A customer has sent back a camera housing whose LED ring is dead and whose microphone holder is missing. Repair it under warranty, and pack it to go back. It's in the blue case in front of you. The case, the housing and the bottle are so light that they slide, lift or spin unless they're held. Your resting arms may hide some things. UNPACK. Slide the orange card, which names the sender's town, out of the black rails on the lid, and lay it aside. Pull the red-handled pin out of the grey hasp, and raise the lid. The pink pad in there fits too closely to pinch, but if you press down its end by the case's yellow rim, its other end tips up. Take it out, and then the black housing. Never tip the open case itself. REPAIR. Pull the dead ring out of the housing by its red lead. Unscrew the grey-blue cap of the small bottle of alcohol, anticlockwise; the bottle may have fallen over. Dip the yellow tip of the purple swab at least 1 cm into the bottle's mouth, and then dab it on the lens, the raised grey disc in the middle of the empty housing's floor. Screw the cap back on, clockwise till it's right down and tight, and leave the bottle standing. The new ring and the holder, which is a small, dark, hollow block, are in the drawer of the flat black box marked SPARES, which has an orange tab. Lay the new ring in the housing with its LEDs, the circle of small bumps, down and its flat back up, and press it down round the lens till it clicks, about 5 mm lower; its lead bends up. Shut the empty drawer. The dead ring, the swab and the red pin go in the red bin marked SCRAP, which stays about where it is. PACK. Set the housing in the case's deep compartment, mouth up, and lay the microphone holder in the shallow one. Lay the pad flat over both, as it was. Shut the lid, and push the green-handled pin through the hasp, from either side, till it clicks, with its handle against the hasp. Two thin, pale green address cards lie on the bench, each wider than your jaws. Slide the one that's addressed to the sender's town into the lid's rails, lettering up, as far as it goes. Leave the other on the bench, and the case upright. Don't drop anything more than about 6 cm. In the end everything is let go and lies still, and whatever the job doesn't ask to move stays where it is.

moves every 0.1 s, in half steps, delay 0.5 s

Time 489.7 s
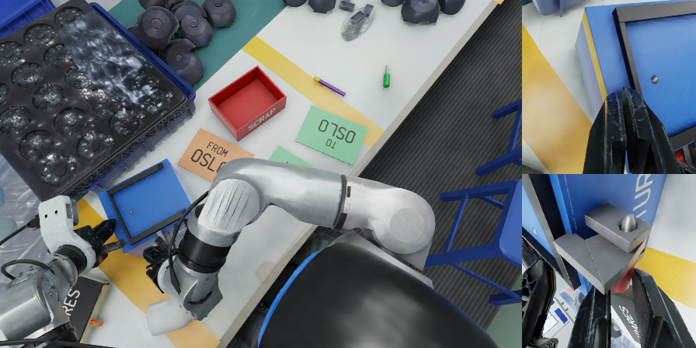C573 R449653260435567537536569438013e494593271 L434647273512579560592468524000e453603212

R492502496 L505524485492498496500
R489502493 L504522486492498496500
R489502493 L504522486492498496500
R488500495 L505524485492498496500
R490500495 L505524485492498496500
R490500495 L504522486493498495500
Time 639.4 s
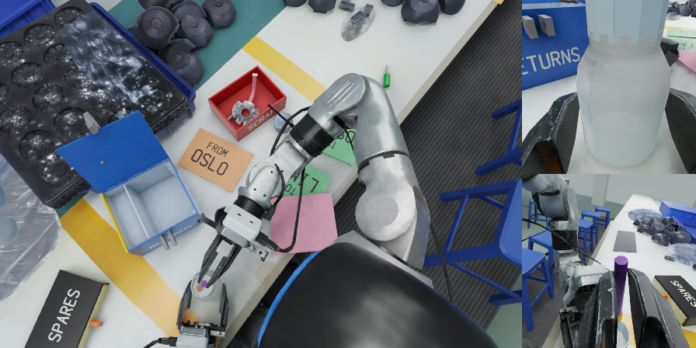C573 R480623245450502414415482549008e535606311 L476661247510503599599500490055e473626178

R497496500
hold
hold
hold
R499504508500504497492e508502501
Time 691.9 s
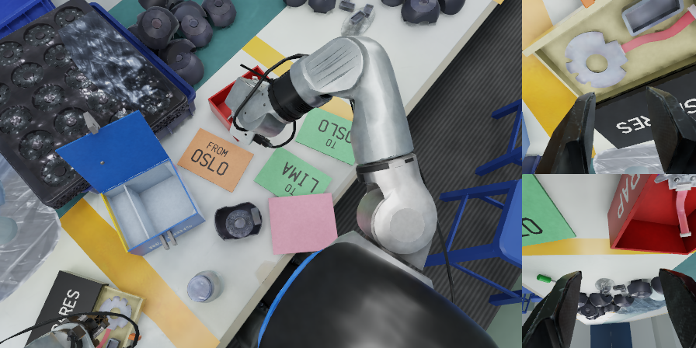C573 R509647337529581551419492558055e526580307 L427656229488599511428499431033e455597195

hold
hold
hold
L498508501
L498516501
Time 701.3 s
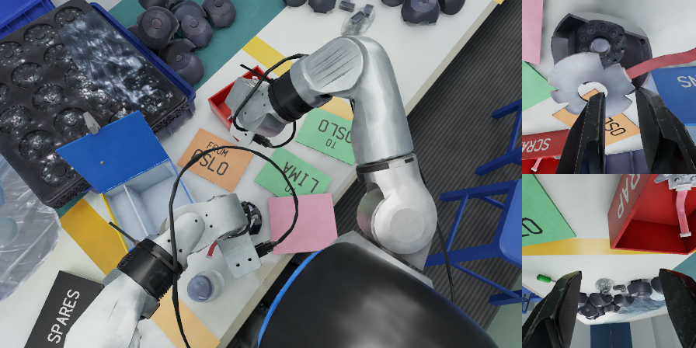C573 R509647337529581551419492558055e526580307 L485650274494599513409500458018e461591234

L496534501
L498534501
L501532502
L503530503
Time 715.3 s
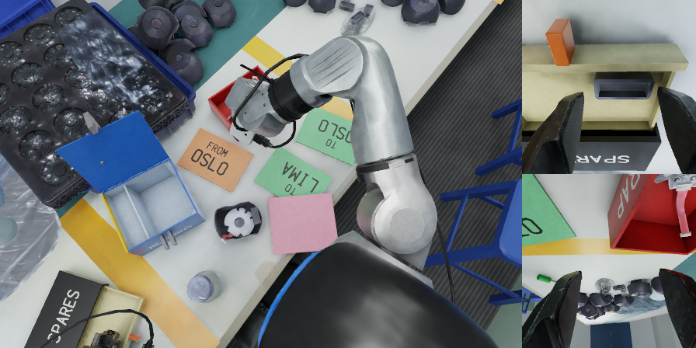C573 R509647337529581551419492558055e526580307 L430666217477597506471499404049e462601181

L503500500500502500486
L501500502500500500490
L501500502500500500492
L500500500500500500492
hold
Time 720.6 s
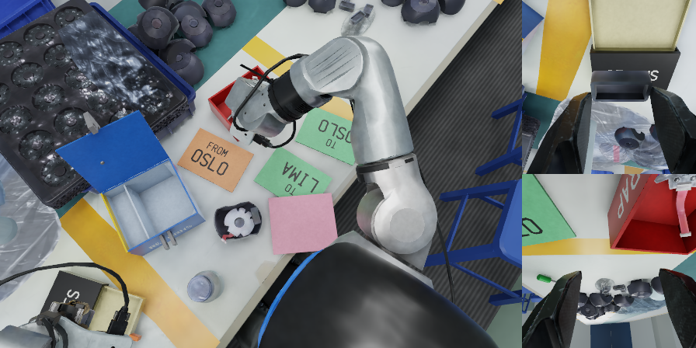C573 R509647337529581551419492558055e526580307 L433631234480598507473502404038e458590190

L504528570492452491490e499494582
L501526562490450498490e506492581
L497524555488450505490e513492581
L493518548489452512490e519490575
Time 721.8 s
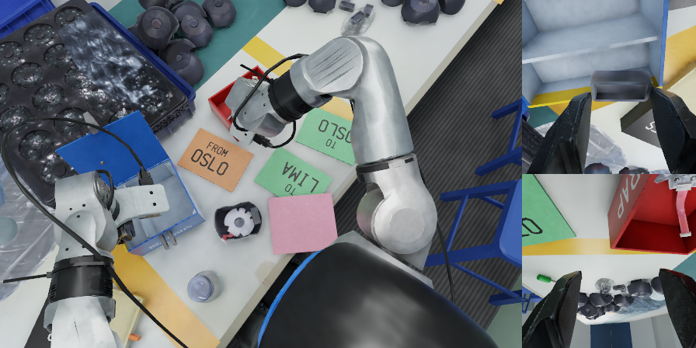C573 R509647337529581551419492558055e526580307 L440644270488599491537496407038e458589229

L487492500501498507490
L487492500501498507490
L487492500500498506490
L492494499
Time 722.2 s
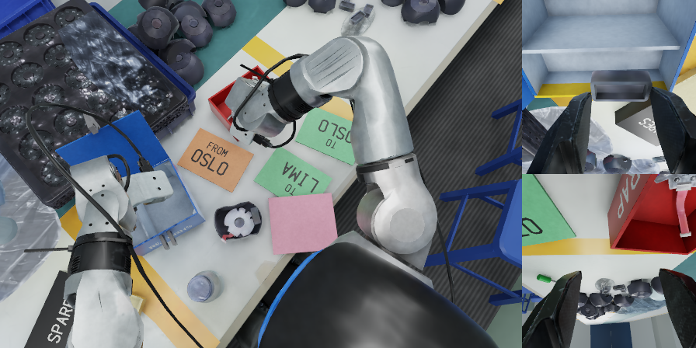C573 R509647337529581551419492558055e526580307 L439644272482597487549498413038e462588235

L494496500
L496498498
L496498498
hold
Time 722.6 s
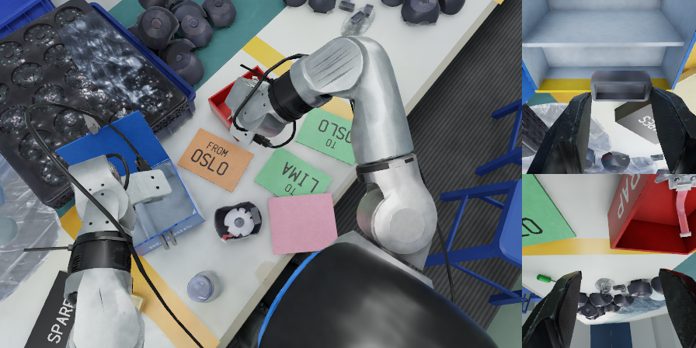C573 R509647337529581551419492558055e526580307 L438643272480597487550499413038e462588235

hold
hold
L500512500
L500524500
L500534500
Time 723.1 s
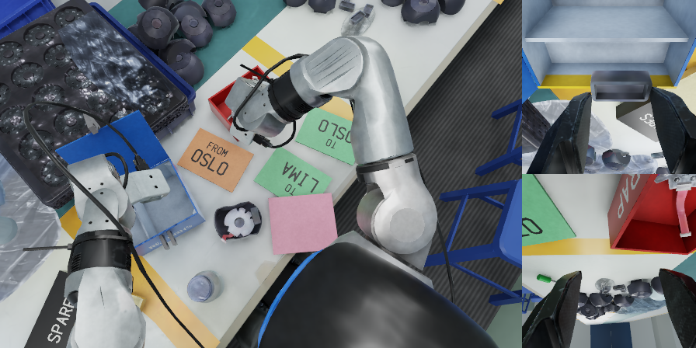C573 R509647337529581551419492558055e526580307 L437643273479597487550499413038e462588235

L502540499
L502528499
L502528499
L503532500
L503540500
L500538500
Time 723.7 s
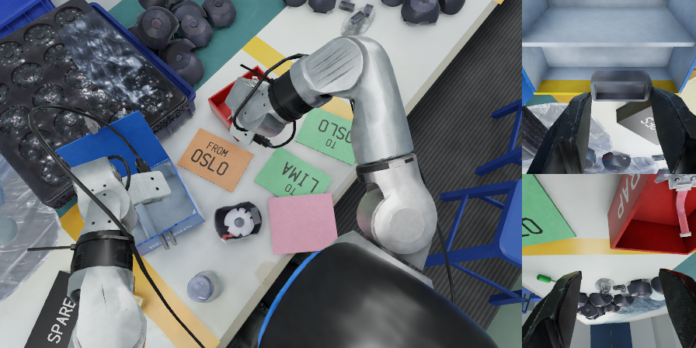C573 R509647337529581551419492558055e526580307 L437647272479597487550499413038e462590235

L500528500
L502516499
L502508499
L503508497500500500514
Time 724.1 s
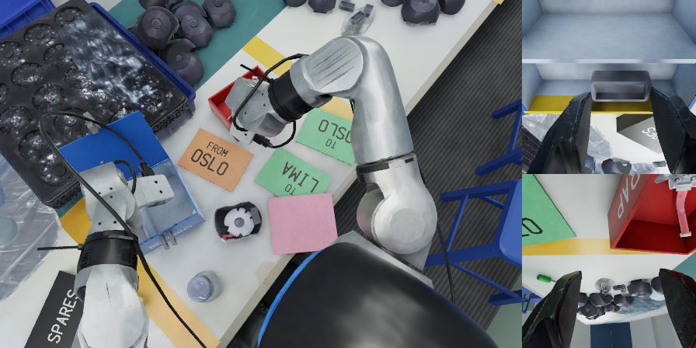C573 R509647337529581551419492558055e526580307 L437651272479597487550499413038e462592236

L503508497499502498513
L503508497499502498508
L502506499
L502504499
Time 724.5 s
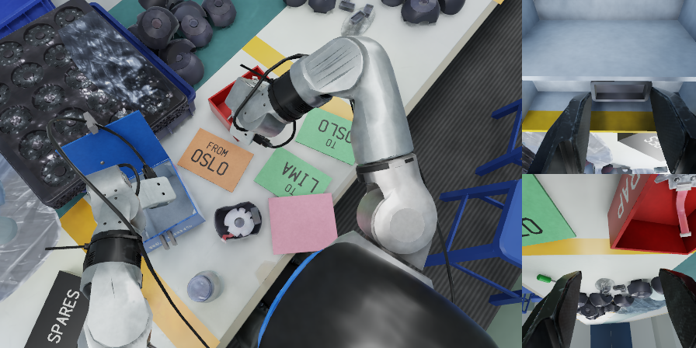C573 R509647337529581551419492558055e526580307 L437654273479597487550500414038e462594236

hold
L503490500
L504478502
L504466502e506470500
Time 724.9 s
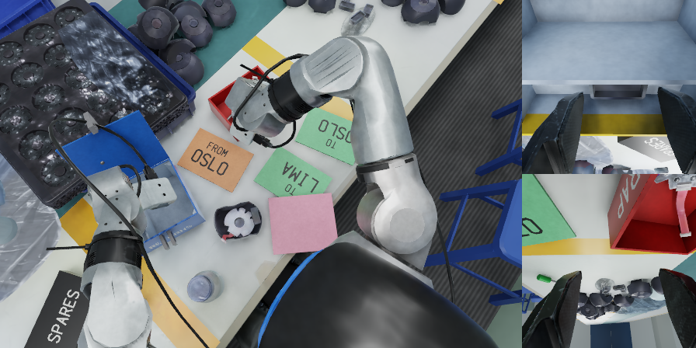C573 R509647337529581551419492558055e526580307 L437654272479597487550499413050e462595236

L505462503e507466502
L507470499
L507474499500498497492
L506470500500498497492
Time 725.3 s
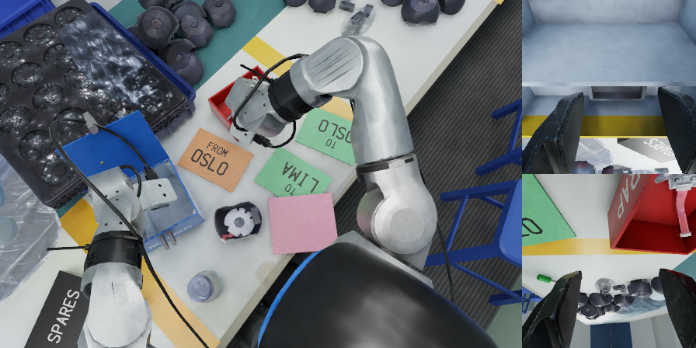C573 R509647337529581551419492558055e526580307 L438654272479597487549499413050e462594236

L507464502502498499484
L505462503502500499484
L508468504502500499484
L505482503500500497484
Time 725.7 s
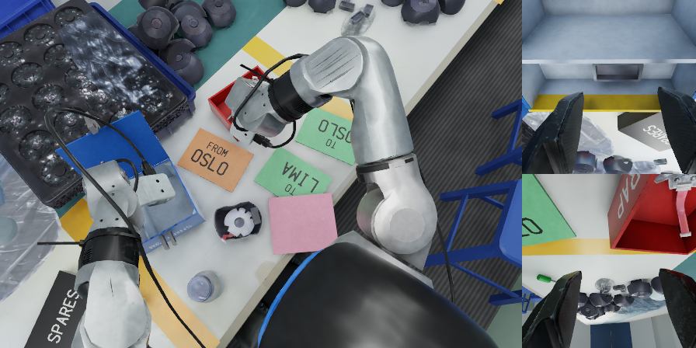C573 R509647337529581551419492558055e526580307 L438649273478597487549500413048e463590236

L504490502500500497485
L503492503502500499488
L503494503502500499491
L503494503502500499495
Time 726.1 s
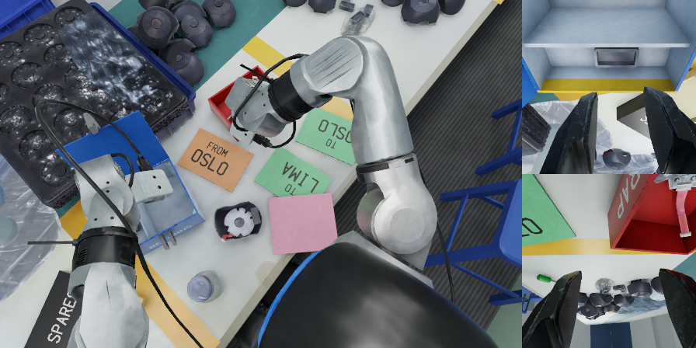C573 R509647337529581551419492558055e526580307 L438643273478597487550500413027e463587236

L503494503
L503496503
L501496502
hold
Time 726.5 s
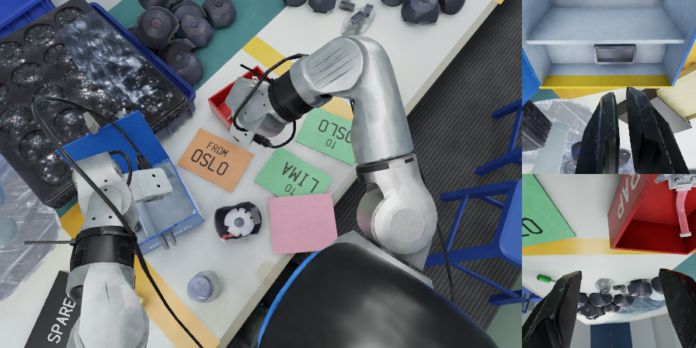C573 R509647337529581551419492558055e526580307 L438642273478597487550499413000e463586236

hold
hold
hold
L497500497e497500497
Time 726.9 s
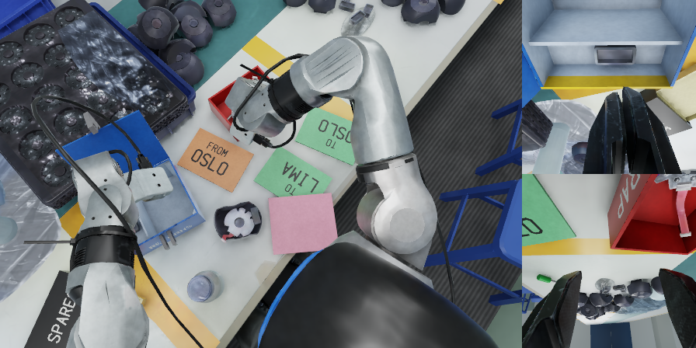C573 R509647337529581551419492558055e526580307 L439642273479597487549499413000e463586236

L490504488497502503500e494500490
L480508473497508505500e488500479
L469514458492514509500e479500466
L465520443489520509500e475502455
L467526436487526509500e474504448
L471530425487532509500e474506438
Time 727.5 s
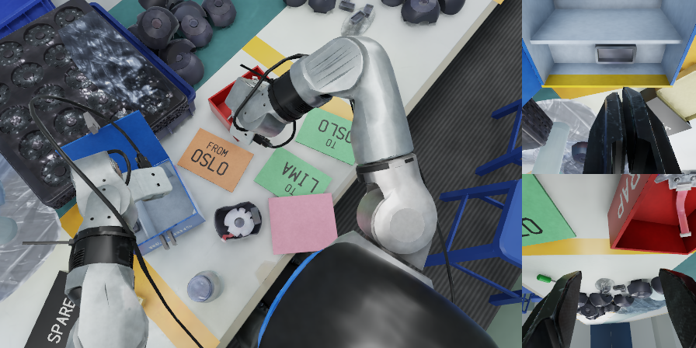C573 R509647337529581551419492558055e526580307 L438641273479597488550500413000e462585234

L478534422485536507500e476506429
L489536420487540506500e479508423
L504538421488544505500e487510419
L518538422491546502500e493510414
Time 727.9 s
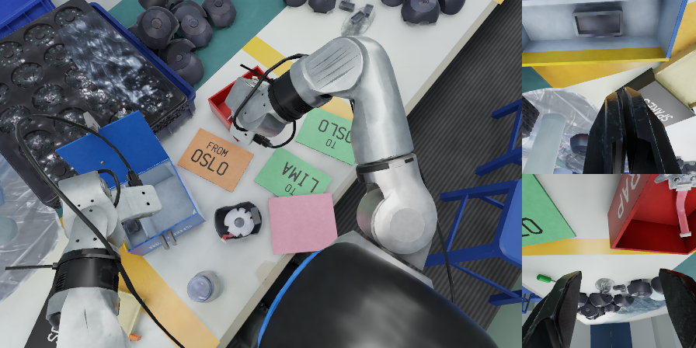C573 R509647337529581551419492558055e526580307 L432643263474595485543498410000e459585227

L533536430493548498500e501510415
L545534438496548495500e509512418
L557532446499548496500e515512422
L565528456502546496500e520512428
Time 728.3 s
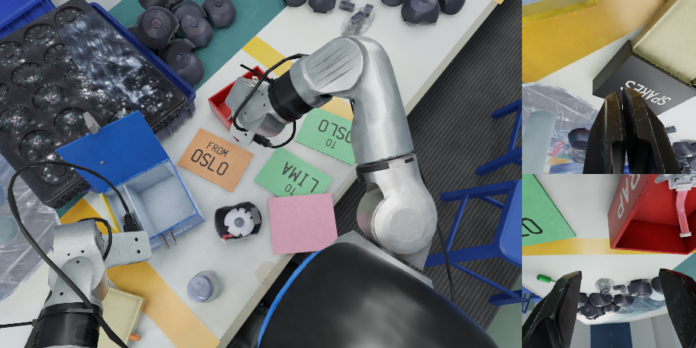C573 R509647337529581551419492558055e526580307 L428647247467593485526494404000e455586213

L571522466503544495500e524510435
L572518473505540493500e525510442
L570514480505536493500e525508452
L562512487503530495500e523508462
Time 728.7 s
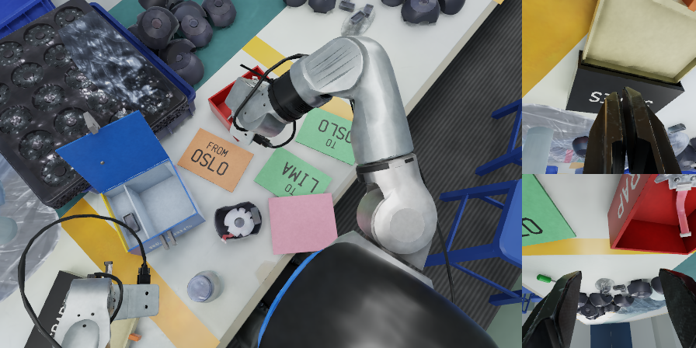C573 R509647337529581551419492558055e526580307 L432652234465593492503493400000e457587197

L553512492503524495500e516506473
L539510496502518496500e510504484
L526508499502512496500e505502493
L517508499499508496500
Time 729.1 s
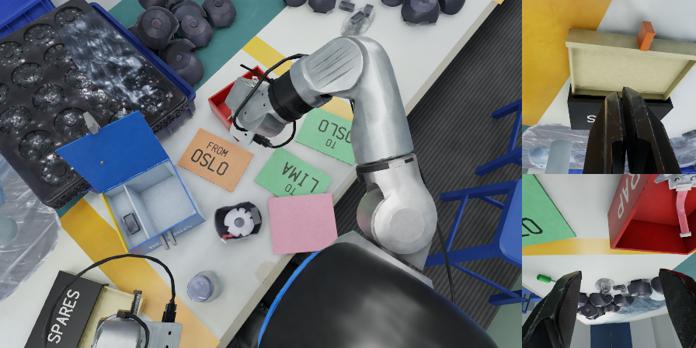C573 R509647337529581551419492558055e526580307 L442653228465594503483497401000e461588186

L514508498
L513508500
L513508500
L510506499
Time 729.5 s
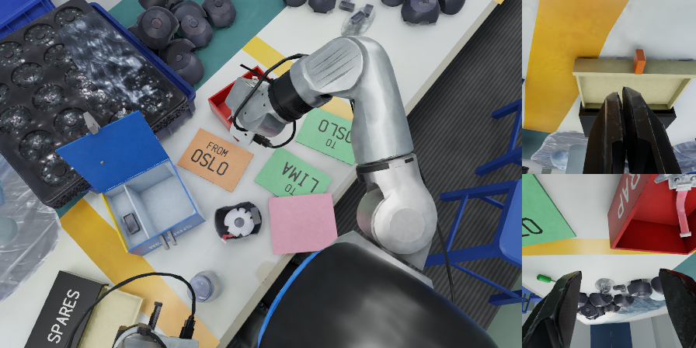C573 R509647337529581551419492558055e526580307 L447654227466594508474499403000e464588181

L507506499
L504504499
hold
hold
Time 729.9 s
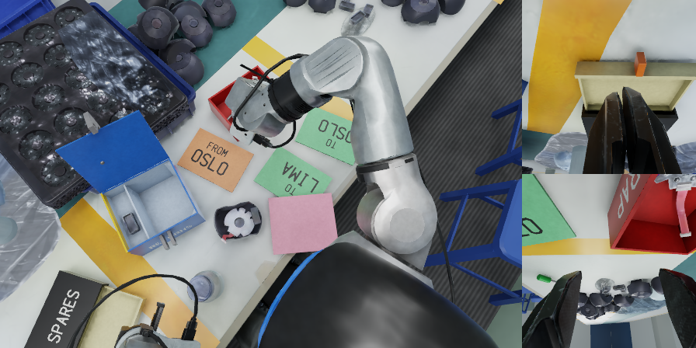C573 R509647337529581551419492558055e526580307 L448654227467594508473499404000e464588181

hold
hold
L496510501
L491522505
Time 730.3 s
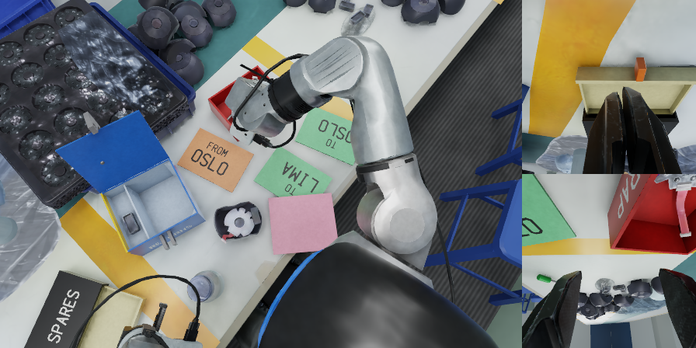C573 R509647337529581551419492558055e526580307 L448654226468594508473499404000e464588181

L485528504
L480528504
L480528504
L478528505
L478526505
L481520503
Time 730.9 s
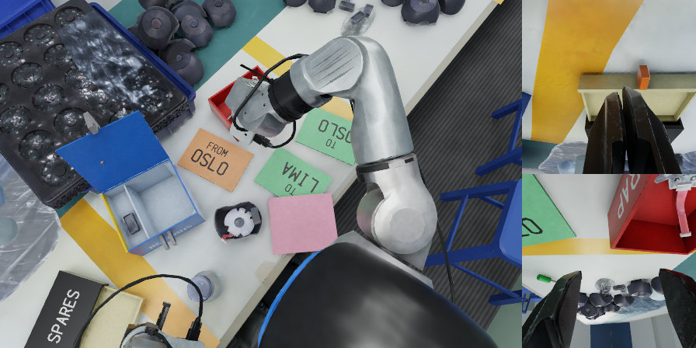C573 R509647337529581551419492558055e526580307 L449657227470595508471499404000e463589182

L474510504
L467504507
L462502508
L464500510
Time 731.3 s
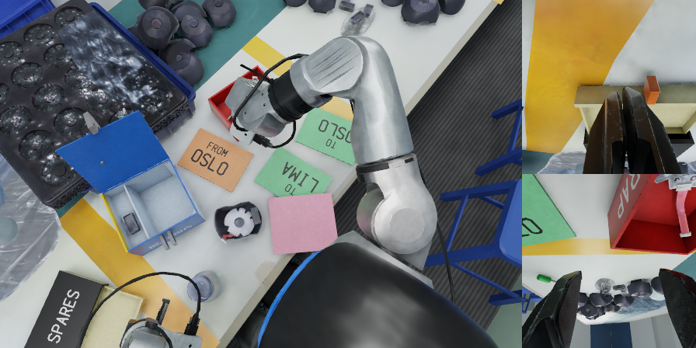C573 R509647337529581551419492558055e526580307 L447663228470595508471499404000e460591186

L461496512
L459494514
L461494512
L465494511
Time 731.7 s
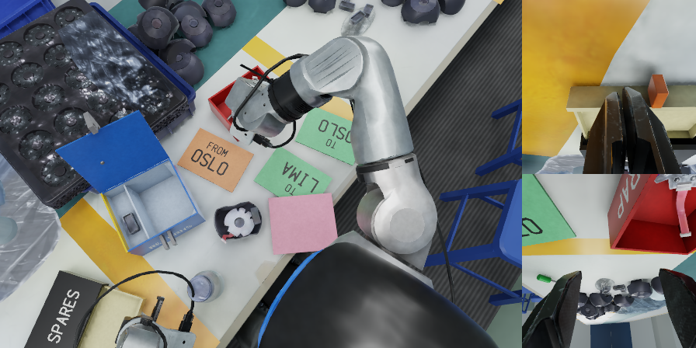C573 R509647337529581551419492558055e526580307 L443666229469595508471499404000e458592188

L467492510503496503500
L468490512504496505500
L468490512504496505500
L469490510
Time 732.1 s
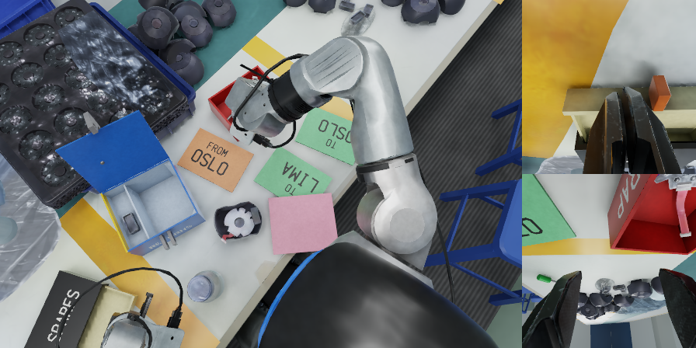C573 R509647337529581551419492558055e526580307 L437667230470595508471498404000e457592191

L472490511
L472488511
L473488512
L475488511
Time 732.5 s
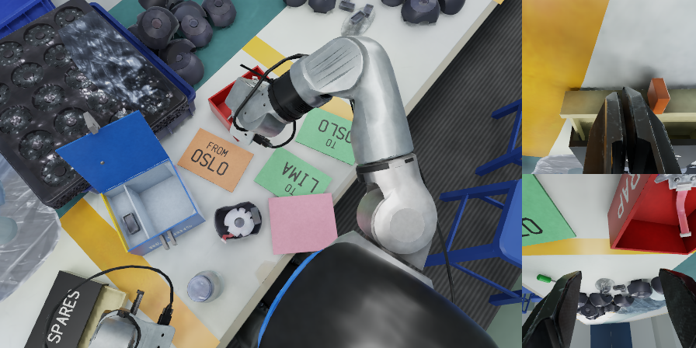C573 R509647337529581551419492558055e526580307 L434667231469595507471498404000e456592193

L478488511
L478488511
L478488511
L477486509
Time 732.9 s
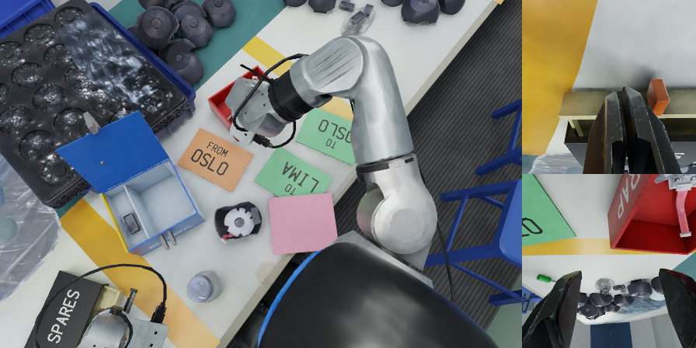C573 R509647337529581551419492558055e526580307 L431667232469595507471498404000e456593195

L477486509
L478486511
L478488511
L478486511
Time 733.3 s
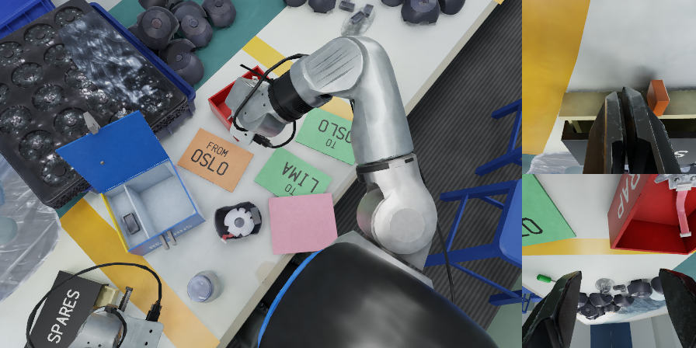C573 R509647337529581551419492558055e526580307 L429668232469595507471498404000e455593196

L476486512
L478486511
L481486508
L485486507
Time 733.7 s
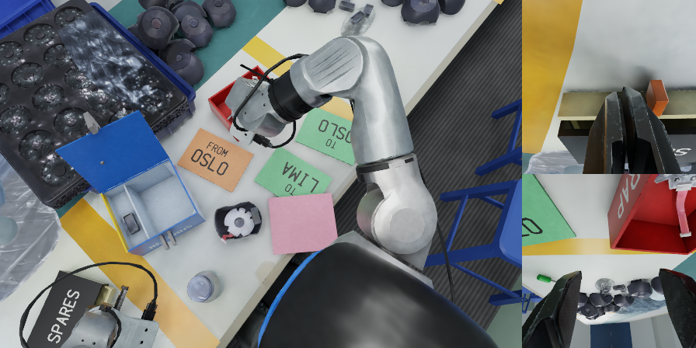C573 R509647337529581551419492558055e526580307 L427668233469595507471498404000e455593197

L488486508
L488486508
L488486508
L488490505
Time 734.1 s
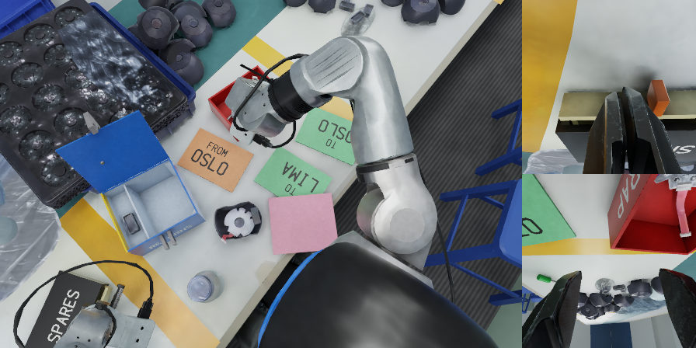C573 R509647337529581551419492558055e526580307 L425668233469595507471498404000e455593198

L493494504
L496496501
hold
hold
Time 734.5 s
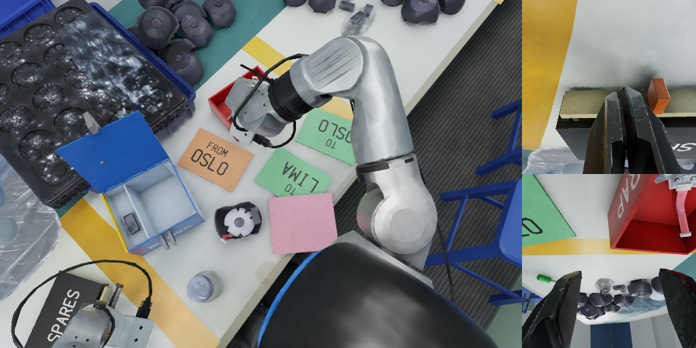C573 R509647337529581551419492558055e526580307 L425667234469595508471498404000e455593198

hold
hold
L510494497
L519486494
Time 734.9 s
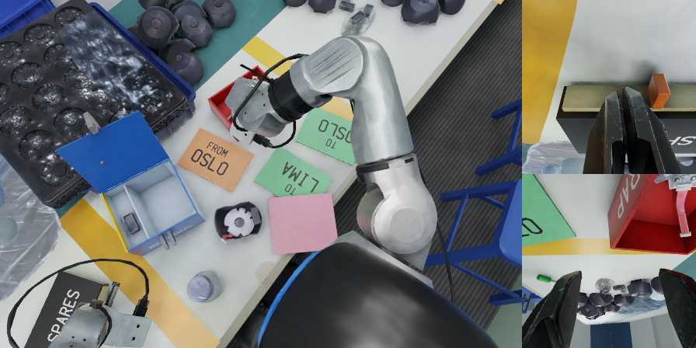C573 R509647337529581551419492558055e526580307 L424666234468594508472499404000e455593198

L528484492
L527488495
L521484497
L516476500
L514472498
L514484498
L512484498499502496534
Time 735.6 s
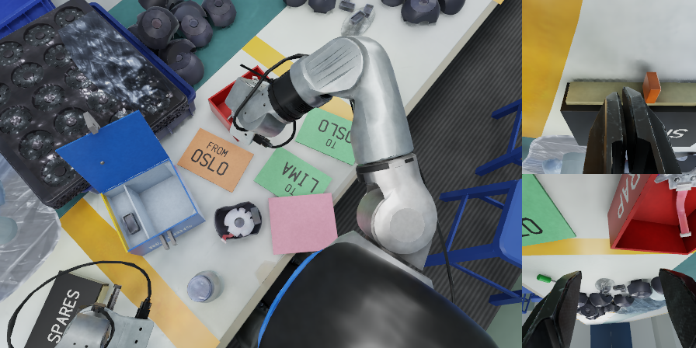C573 R509647337529581551419492558055e526580307 L426663233467594509473500404000e456591195

L509478498499502496534
L507480499497502497523
L507492499497502497505
L507502499
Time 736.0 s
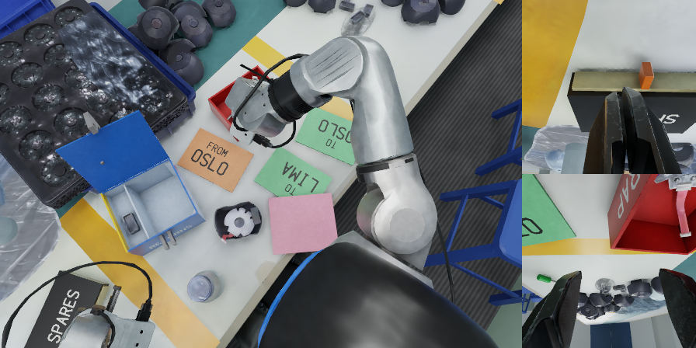C573 R509647337529581551419492558055e526580307 L428658233466594509473500404000e457589193

L506502500
L504502502
L503502500
L503502500
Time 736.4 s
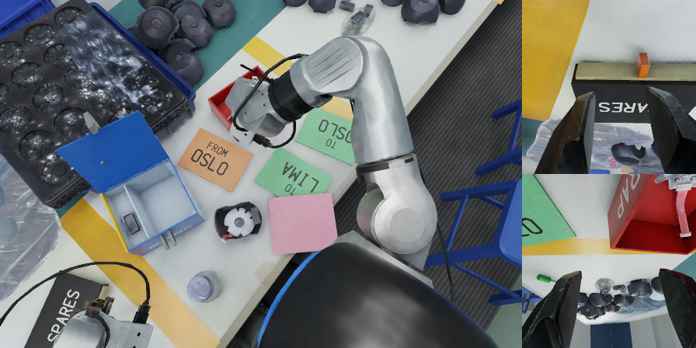C573 R509647337529581551419492558055e526580307 L428655233467594509473500404033e458587191

L503502500
hold
hold
R492502491496496501500e500500500
R470512465483486504500e497500500
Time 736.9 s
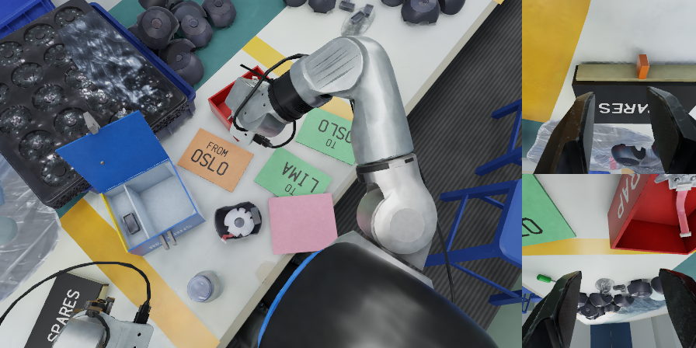C573 R509647337529581551419492558055e526580307 L429655233468594509473500404033e458587192

R438522427465470509500e493502498
R413526385448456510500e489506499
R400520349437442512500e486508499
R397504323432430516500e485508497
R408484308432422516500e485508497
R426464308435418516500e486508496
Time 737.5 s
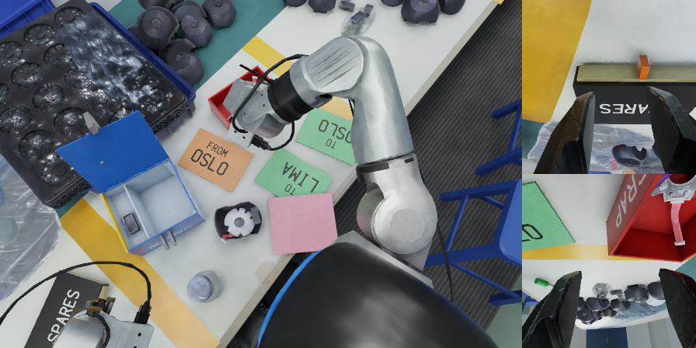C573 R506648333525584548417494555055e526580307 L429655233468594509472500404033e458587192

R449448323443422517500e487506498
R467442347452428517500e490506498
R484448380462442514500e493506498
R492460420475460511500e496504498
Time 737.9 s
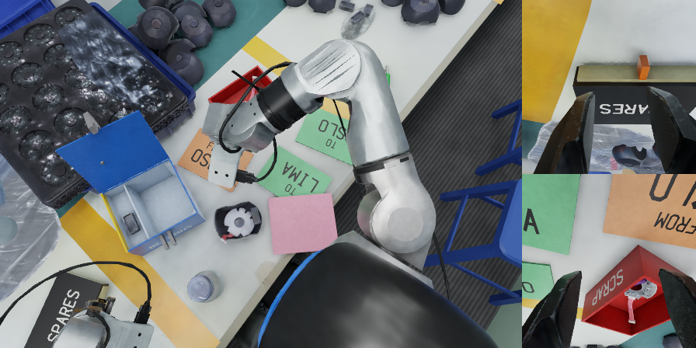C573 R488651304505599515402502518055e524582307 L429655233468594509472500404033e458587192

R498476457487480506500e497500500
R500488479494492502500
R501492489
R499494490
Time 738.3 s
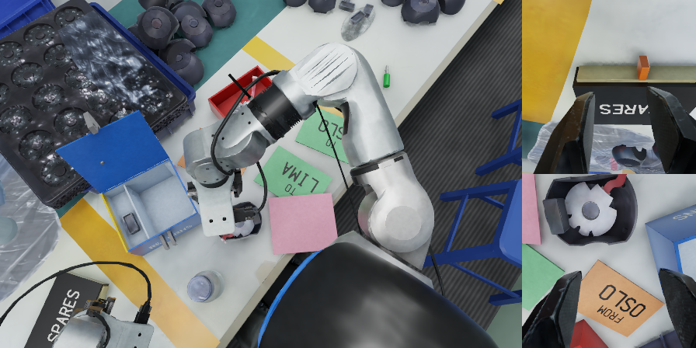C573 R481643278496599486403493476055e522583306 L429655233468594509472499404033e458587192

R498494491
R498492491
R499494496
R500496497
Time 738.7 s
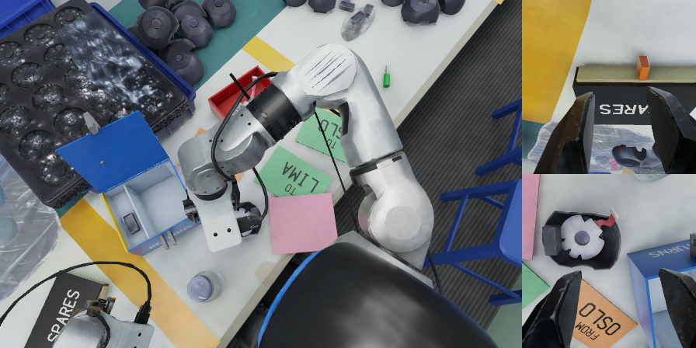C573 R481641274496598481405490469055e521583306 L429655233468594509472499404033e458587192

hold
hold
hold
hold
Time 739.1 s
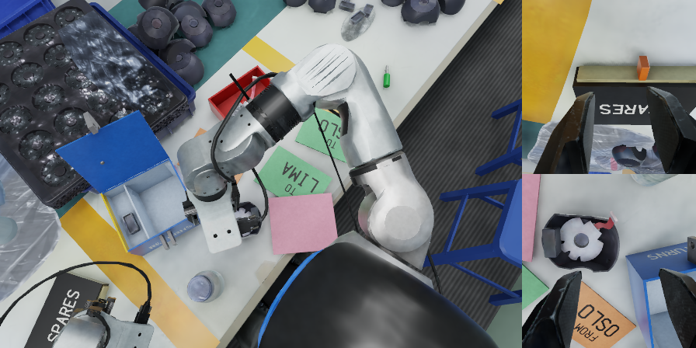C573 R481641273496598480406490469055e521583306 L429655233468594509472499404033e458587192

R499512498500500500473
R496524498500500500473
R496534498500500500485
R495538504
R495538504
R494538502500502500500
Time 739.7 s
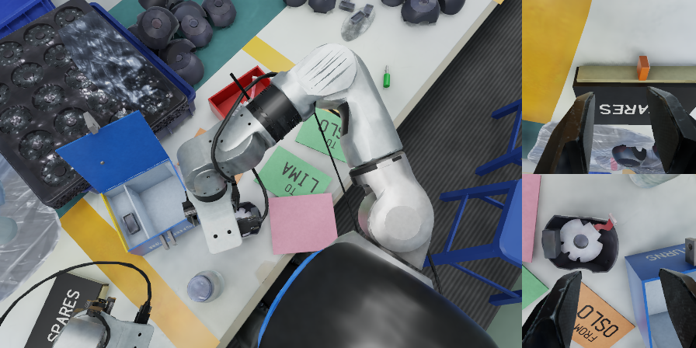C573 R481640273496598480406489468043e521584306 L429655233468594509472499404033e458587192

R496530501
R497530503
R497534503
R497538503
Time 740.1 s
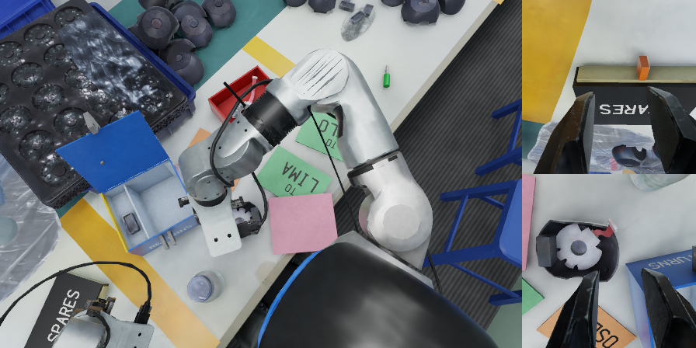C573 R481646272496598479406490468029e519586306 L429655233468594509472499404034e458587192

R497538503
R497538503
R498530504
R498522504
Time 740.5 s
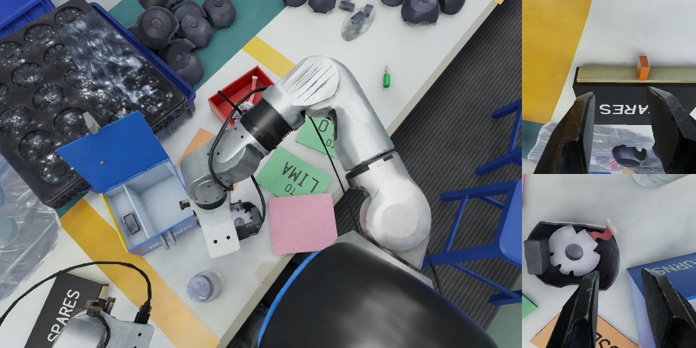C573 R480651271496597478406489469029e518589306 L429655233468594509472499404034e458587192

R500516503
R501510502502500499471
R503508500502500499471
R503506500502500499486
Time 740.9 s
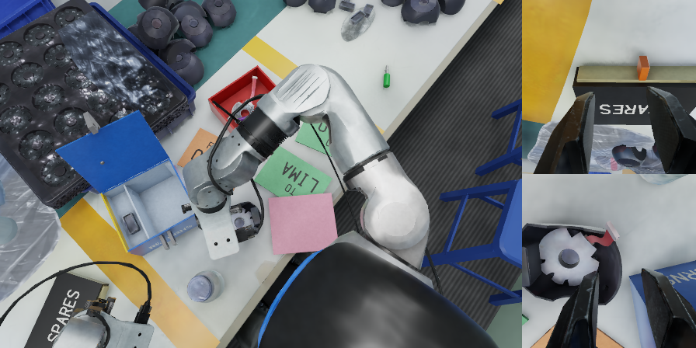C573 R480657271496597478405489469029e517592305 L429655233468594509472499404034e458587192

R501506502
R504506502
R504504502
R504492502
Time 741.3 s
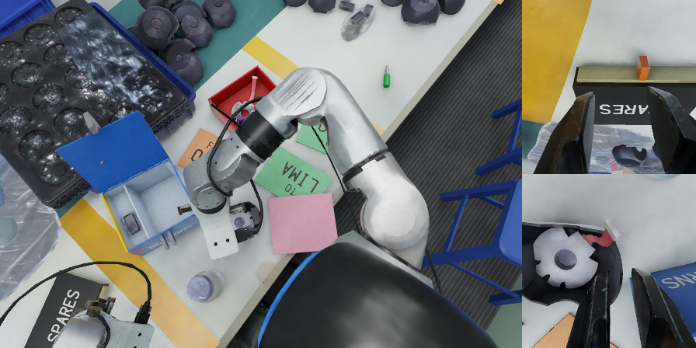C573 R479658271496598478405489469008e516593305 L429655233468594509472499404034e458587192

R501480502
R501470502
R499464498
R499462496
R499462496
R499460496
